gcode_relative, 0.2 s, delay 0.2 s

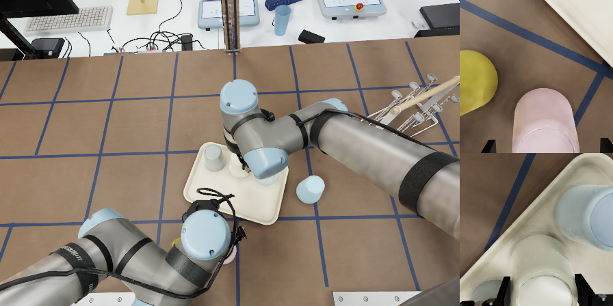R 486 -23 80, 0 0 -100, -89 -45 0, 61. L 229 36 75, 0 0 -100, 45 -89 0, 87. Camera 181 -22 795, 42 4 -91, -2 -100 -5

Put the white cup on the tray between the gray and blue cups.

T1 G91 G1 X-0.1 Y0.0 Z0.3 A0.0 B0.0 C0.0 S87.4
T2 G91 G1 X0.7 Y-0.1 Z-0.1 A0.0 B0.0 C0.0 S47.5
